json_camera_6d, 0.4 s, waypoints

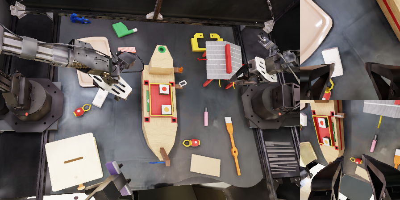R 291 -65 754, -67 21 71, 74 18 65, 32. L -142 -25 809, -7 27 96, 82 56 -10, 50. Camera 861, 18 -31 -93
{"right": {"position": [0.291, -0.065, 0.754], "rotation": [-0.003, -0.961, 0.277, 0.739, 0.184, 0.648], "gripper": 0.032}, "left": {"position": [-0.142, -0.025, 0.809], "rotation": [0.562, -0.783, 0.267, 0.824, 0.559, -0.098], "gripper": 0.050}}

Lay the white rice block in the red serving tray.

{"right": {"position": [0.292, -0.065, 0.755], "rotation": [-0.004, -0.961, 0.276, 0.739, 0.183, 0.648], "gripper": 0.033}, "left": {"position": [-0.184, -0.033, 0.817], "rotation": [0.428, -0.837, 0.339, 0.891, 0.455, -0.002], "gripper": 0.051}}
